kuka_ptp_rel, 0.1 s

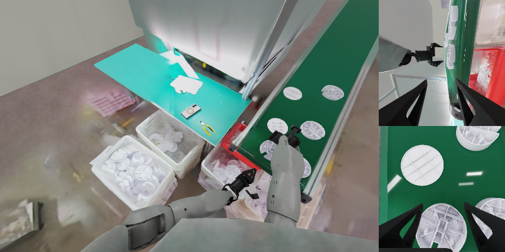R joints 1 1 -24 95 -27 -52 -35, 513 -494 72, 42 -43 -80, -71 -70 0, 89. L joints 13 9 -80 -68 -65 17 -36, 341 -289 43, 60 -80 11, 7 -8 -99, 59. Torso joints -135. Base. Camera 159 62 816, 53 1 -85, 0 -100 -1

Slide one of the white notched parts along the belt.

R: PTP_REL {A1 0.07, A2 -0.95, A3 1.34, A4 -0.01, A5 -1.71, A6 0.37, A7 -0.21}
R: GRIP(89.0)
L: PTP_REL {A1 0.08, A2 -0.19, A3 0.00, A4 0.14, A5 0.00, A6 0.00, A7 -0.24}
L: GRIP(59.6)
